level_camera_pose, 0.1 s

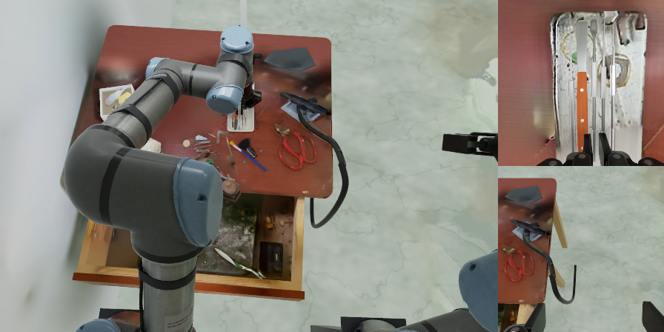R 388 586 282, 1 87 49, 100 1 -4, 88. L -29 988 581, 0 100 0, 100 0 -2, 10. Camera 1012, 0 93 37, 100 0 0
R597647320501587549600501496088 L493747395500600500600500498010

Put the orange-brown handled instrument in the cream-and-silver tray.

L486741397500600500597500477010
